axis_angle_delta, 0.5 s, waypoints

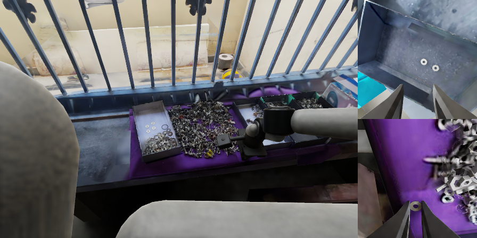R 399 -165 12, 2 -1 -100, 100 3 2, 13. L 387 542 131, 32 14 -94, -49 -83 -29, 35. Base. Camera 62 61 549, 69 1 -72, 2 -100 1

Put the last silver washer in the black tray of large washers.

right position: 0.0 -0.4 4.6; rotation: -0.09 -0.42 -0.90 4.6; gripper: 0.8
left position: 0.0 0.0 0.0; gripper: 3.5
base: 0.0 0.0 0.0
